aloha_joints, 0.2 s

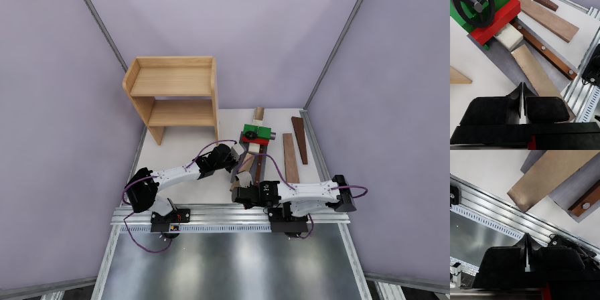R joints 86 68 54 -59 20 59, 43 -78 128, 37 26 -89, 43 -90 -8, 0. L joints -55 85 54 -2 3 2, 236 -47 149, 44 -72 -53, -85 -52 0, 0. Camera -180 11 964, 52 1 -85, -1 -100 -1
[-0.966, 1.480, 0.941, -0.032, 0.054, 0.030, 0.00, 1.510, 1.188, 0.945, -1.027, 0.344, 1.030, 0.00]

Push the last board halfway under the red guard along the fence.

[-0.941, 1.550, 0.929, -0.001, 0.126, 0.114, 0.00, 1.512, 1.236, 0.938, -1.017, 0.386, 1.111, 0.00]
